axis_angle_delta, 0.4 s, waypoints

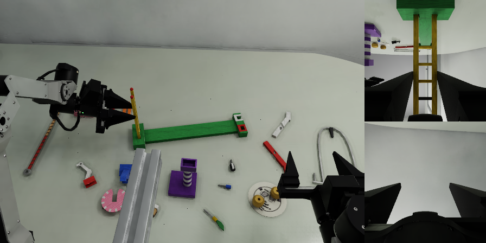R 241 -277 216, 100 4 -4, -4 100 -5, 88. L 423 151 126, 21 -92 -34, 98 22 0, 38. Camera -122 -37 708, 66 5 -75, 8 -100 0

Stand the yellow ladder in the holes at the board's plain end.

left position: 0.1 -0.1 0.2; rotation: 0.62 -0.01 0.78 0.5; gripper: 0.0
